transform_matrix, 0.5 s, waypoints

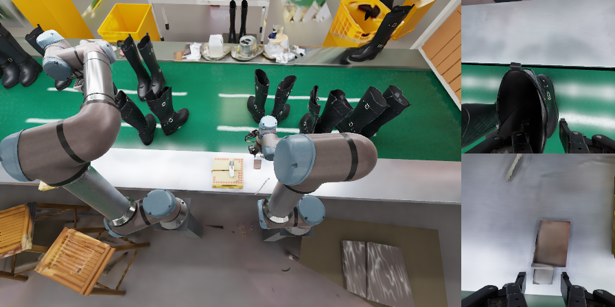R 349 -136 17, 0 0 -100, -1 100 0, 46. L 476 615 303, 3 -23 -97, -5 97 -23, 39. Camera -190 13 1007, 48 2 -88, 4 -100 1
right matrix: -1.000 -0.015 0.003 0.349 -0.015 1.000 0.002 -0.136 -0.003 0.002 -1.000 0.017; gripper: 0.046
left matrix: -0.998 -0.048 0.028 0.476 -0.053 0.972 -0.227 0.615 -0.016 -0.228 -0.973 0.303; gripper: 0.039

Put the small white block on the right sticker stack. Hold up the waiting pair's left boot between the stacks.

right matrix: -1.000 -0.014 0.000 0.347 -0.014 1.000 -0.004 -0.136 0.000 -0.004 -1.000 0.010; gripper: 0.005
left matrix: -0.998 -0.054 0.029 0.477 -0.059 0.972 -0.227 0.609 -0.016 -0.228 -0.973 0.274; gripper: 0.000
